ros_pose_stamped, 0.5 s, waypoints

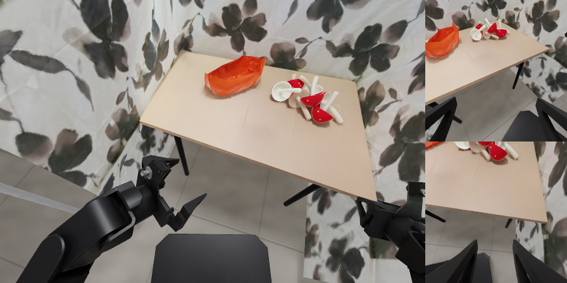R 326 -374 219, 71 -14 -69, -20 -98 0, 43. L 355 71 288, 58 -70 -42, -77 -64 0, 99. Base. Camera 219 24 688, 50 -1 -86, 1 -100 2
right_pose: {position: {x: 0.3258, y: -0.3737, z: 0.2188}, orientation: {x: 0.915, y: -0.090, z: 0.392, w: 0.040}}
right_gripper: {position: 0.0427}
left_pose: {position: {x: 0.3551, y: 0.0705, z: 0.2880}, orientation: {x: 0.763, y: -0.358, z: 0.487, w: 0.230}}
left_gripper: {position: 0.0990}
base: {forward: 0.0000, left: 0.0000, turn_left: 0.000}

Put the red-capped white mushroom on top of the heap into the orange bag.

right_pose: {position: {x: 0.3259, y: -0.3737, z: 0.2187}, orientation: {x: 0.915, y: -0.090, z: 0.392, w: 0.040}}
right_gripper: {position: 0.0419}
left_pose: {position: {x: 0.3553, y: 0.0705, z: 0.2881}, orientation: {x: 0.763, y: -0.357, z: 0.488, w: 0.229}}
base: {forward: 0.0243, left: -0.0052, turn_left: 0.024}
